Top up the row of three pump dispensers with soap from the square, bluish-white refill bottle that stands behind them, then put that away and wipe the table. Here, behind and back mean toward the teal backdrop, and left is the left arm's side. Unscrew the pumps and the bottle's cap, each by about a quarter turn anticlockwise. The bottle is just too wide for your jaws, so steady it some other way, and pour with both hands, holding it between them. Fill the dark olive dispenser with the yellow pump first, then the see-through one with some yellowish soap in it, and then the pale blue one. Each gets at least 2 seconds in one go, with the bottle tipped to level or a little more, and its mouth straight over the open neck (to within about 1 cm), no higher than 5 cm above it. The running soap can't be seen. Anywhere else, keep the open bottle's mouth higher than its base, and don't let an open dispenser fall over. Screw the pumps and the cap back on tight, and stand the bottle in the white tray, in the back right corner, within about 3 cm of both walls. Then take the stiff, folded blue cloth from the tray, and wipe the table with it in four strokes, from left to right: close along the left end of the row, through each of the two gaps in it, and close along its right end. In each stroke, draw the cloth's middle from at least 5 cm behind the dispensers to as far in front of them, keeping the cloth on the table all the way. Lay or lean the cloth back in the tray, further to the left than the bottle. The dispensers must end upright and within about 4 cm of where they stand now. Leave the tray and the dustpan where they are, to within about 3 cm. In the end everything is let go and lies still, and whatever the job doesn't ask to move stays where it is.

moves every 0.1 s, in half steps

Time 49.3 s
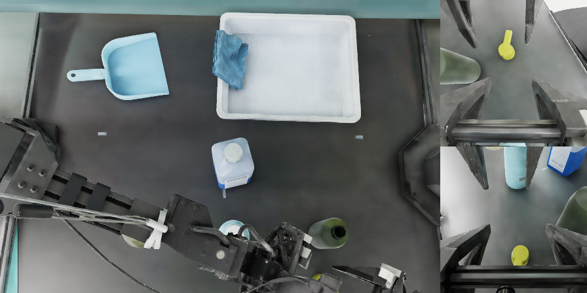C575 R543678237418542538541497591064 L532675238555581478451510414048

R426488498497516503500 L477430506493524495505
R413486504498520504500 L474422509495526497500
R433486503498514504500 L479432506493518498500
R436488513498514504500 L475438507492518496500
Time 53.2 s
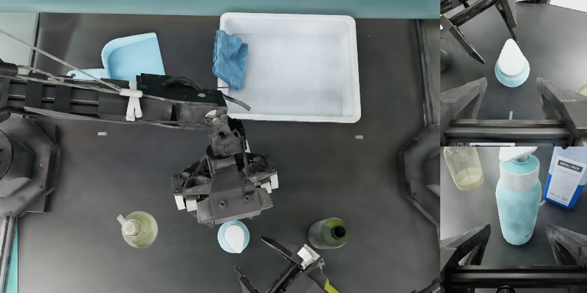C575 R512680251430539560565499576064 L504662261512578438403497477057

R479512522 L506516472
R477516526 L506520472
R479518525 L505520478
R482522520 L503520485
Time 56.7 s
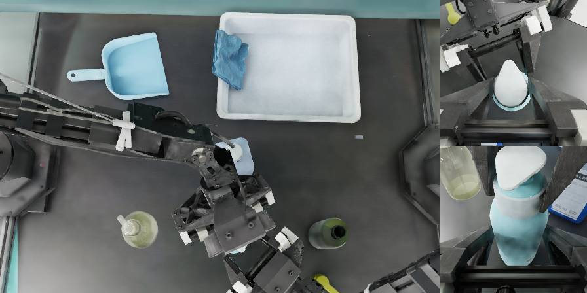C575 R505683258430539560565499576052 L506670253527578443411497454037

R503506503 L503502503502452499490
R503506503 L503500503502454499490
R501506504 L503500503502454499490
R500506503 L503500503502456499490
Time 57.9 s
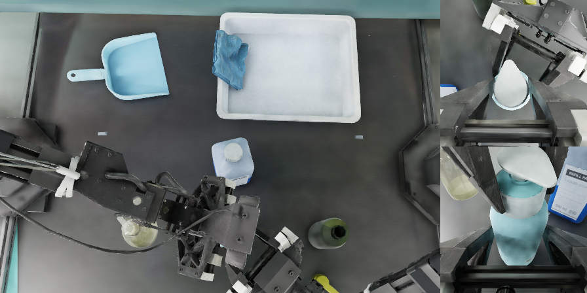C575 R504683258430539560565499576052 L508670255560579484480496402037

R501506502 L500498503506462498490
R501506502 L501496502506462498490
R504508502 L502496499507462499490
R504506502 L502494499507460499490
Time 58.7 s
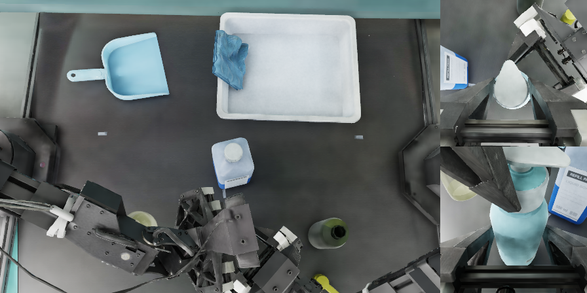C575 R504683258430539560565499576052 L507668257559579513522499403037

R503504500 L505446496
R503504500 L503452495
R504506499 L506458495499502493490
R504504499 L503468495499502493490
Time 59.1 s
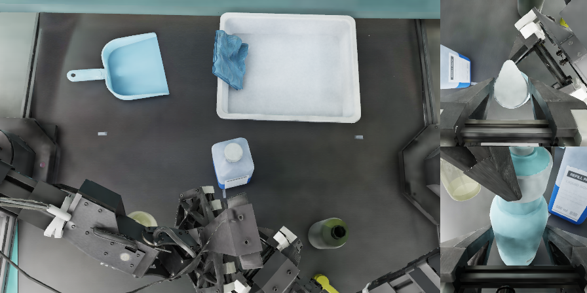C575 R504683258430539560565499576052 L507665257558580513522500403037

R504506499 L505470496499502493490
R504504499 L505470496499502493490
R506504501 L505470496499502493490
R504506502 L506474495499502493490
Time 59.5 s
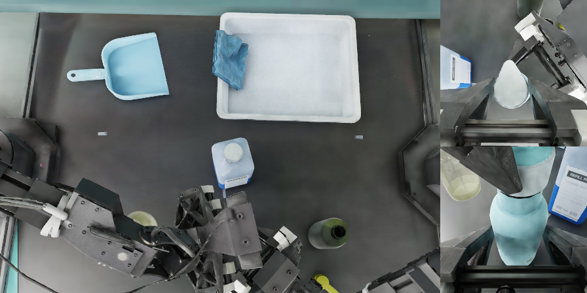C575 R504683258430539560565499576052 L507663257559579513522499403037

R504506502 L503482495
R504504499 L502492496
R504506499 L502494499
R506504501
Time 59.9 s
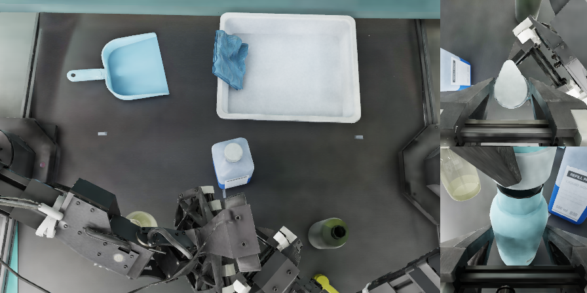C575 R504683258430539560565499576052 L508661256561578513521499402037

R504506499
R506504501
R504504499
R504506502500500500514 L482498478500496500490
R504506499500500500513 L465496454
R504504502500500500510 L453494440502496499490
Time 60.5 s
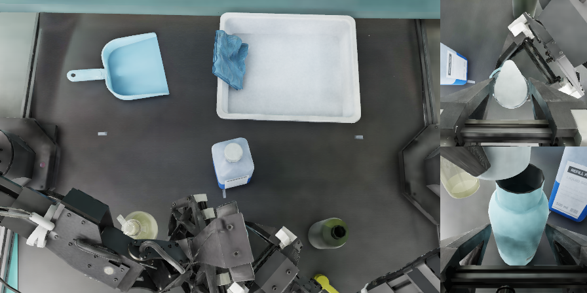C575 R504684258431540560565499576063 L505660252561578514524498403037

R503496500 L449512438503496500490
R500494500 L447534448503494500490
R500494500 L449546456503492503490
R499494498 L452564467504494505490
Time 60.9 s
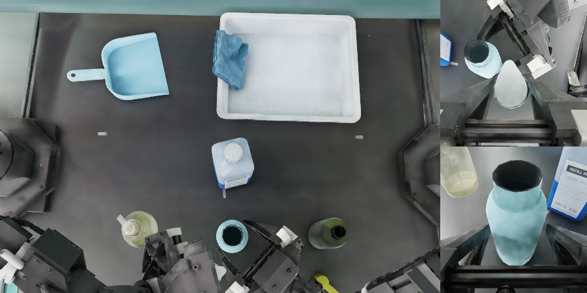C575 R505685258431540560565499576064 L497662241563576515528495404037

R499492498 L456580471507494505490
R500494497 L463590476508494506490
R511488488 L465600479508496506490
R521482478 L470604486508498506490
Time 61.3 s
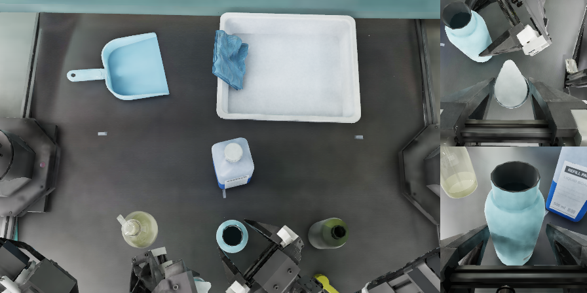C575 R505684259431539561566498575064 L492672235563576517532494405037

R527478470 L472604492509498505490
R531476465 L476602496509498505490
R531476465 L479598499508500506490
R527478470 L481590502509500508490
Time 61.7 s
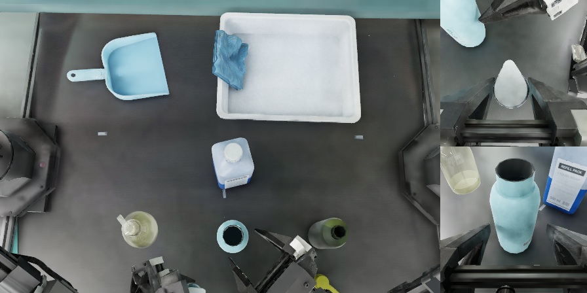C575 R510681254431539561566499575064 L489684232563576517533494406037

R519484476 L485572507508500506490
R511490486 L486564511508500506490
R505494491 L487560513508500506490
R503494495 L487558513508500506490
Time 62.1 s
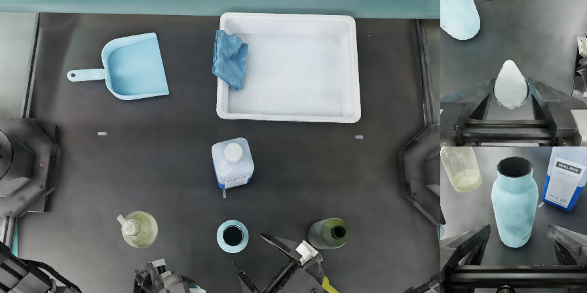C575 R512680252431539561566499575064 L489691231563576517533494406037

R502494493 L487554513508500506490
R502494493 L486550514508500506490
R502496493 L486548514508500506490
R502496496 L484548515508500506490
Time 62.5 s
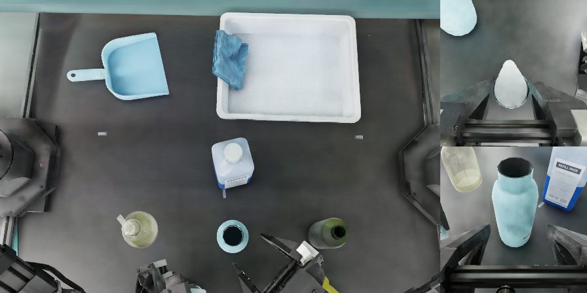C575 R512680252431539560565499576064 L489694231563576517533494406037

R501498494 L484548515508500506490
L485544517509498505490
L485538517508498506490
L485532517508500506490
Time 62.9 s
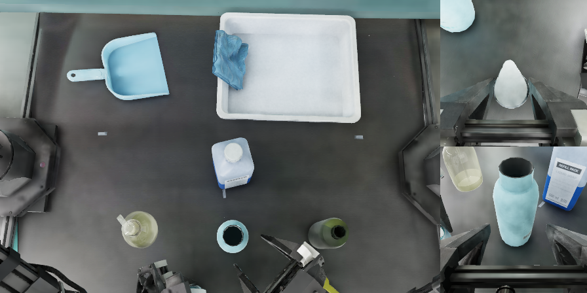C575 R512679252430539560565499576064 L489696230563576517533494406037

L485530517508500506490
L485530517508500506490
L484530518508498506490
L490522513507498505490
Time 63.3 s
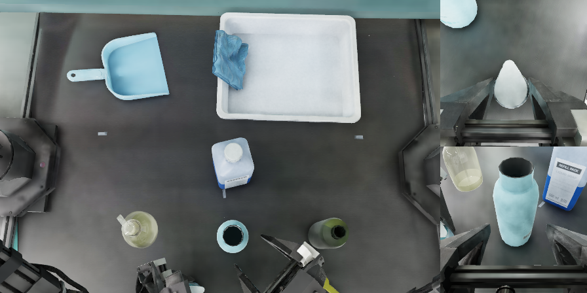C575 R512679252430539560565499576064 L488699232562576519533497406037

L495512509
L495506504
L497506503
L497506503
L498504504
L498504504
L498504504
L500502503
L500502503
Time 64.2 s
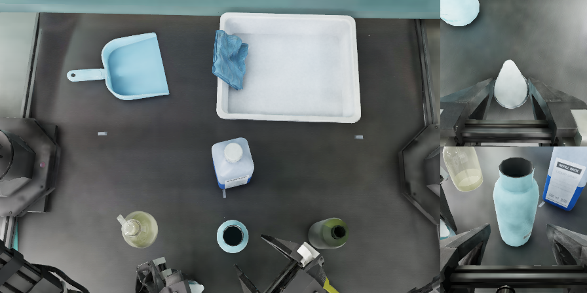C575 R512679252430539560565499576064 L488699232561576520533498406037

L500502503501500502523
L498502501501500502523
L502500499500502500515
L502498496
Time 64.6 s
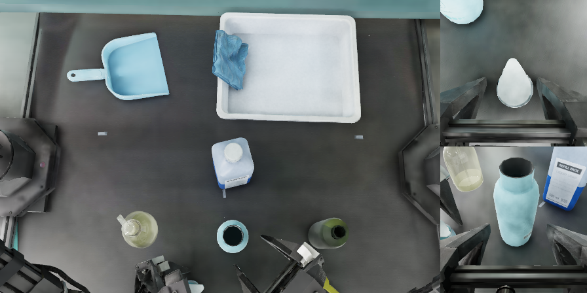C575 R512679252430539560565499576064 L487700233560577521534499406058

L503498497
L503498497
L505498496
R512476493508488494500 L484472490
R523450484517476489500 L462446485499500498500
R524430483520466489500 L446418487499488496500
